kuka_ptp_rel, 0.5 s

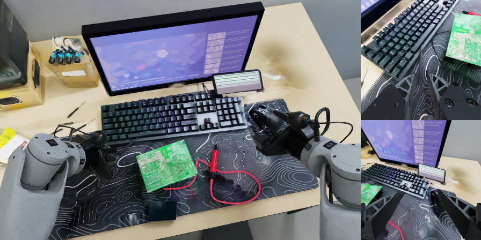R joints -119 -78 124 -133 -5 48 52, 357 -294 158, 77 24 -60, 30 -95 0, 82. L joints 89 -64 -77 -107 26 49 -68, 391 111 36, 28 -45 -85, -85 -53 1, 21. Camera 101 -23 806, 42 -8 -90, -19 -98 0

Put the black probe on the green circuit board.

L: PTP_REL {A1 -0.04, A2 -2.40, A3 -0.34, A4 1.46, A5 2.63, A6 -1.30, A7 -0.69}
L: GRIP(22.0)
